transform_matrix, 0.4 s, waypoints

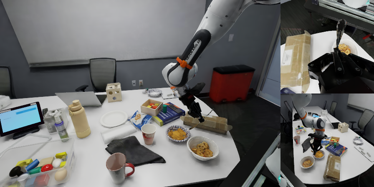R 357 -3 165, -59 -20 -78, -37 93 4, 7. Camera 18 590 630, 77 -48 -42, -56 -83 -7
matrix: -0.717 -0.367 -0.593 0.357 -0.311 0.929 -0.199 -0.003 0.624 0.042 -0.780 0.165; gripper: 0.007

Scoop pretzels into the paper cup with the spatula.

matrix: -0.651 -0.395 -0.648 0.360 -0.323 0.917 -0.235 -0.002 0.687 0.057 -0.725 0.142; gripper: 0.000
